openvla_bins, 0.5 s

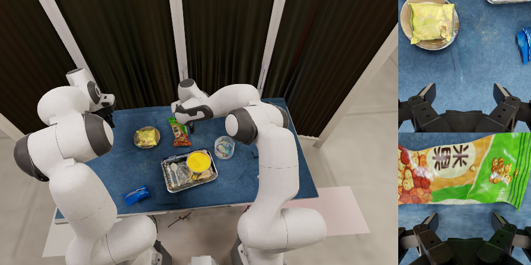R -49 -36 1349, 2 57 82, -19 -80 57, 80. L -423 -1 1155, 21 74 64, 11 63 -76, 85. Camera 1101, -3 -57 -82

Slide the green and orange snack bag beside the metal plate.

113 132 126 128 128 128 239 128 128 128 128 128 128 254
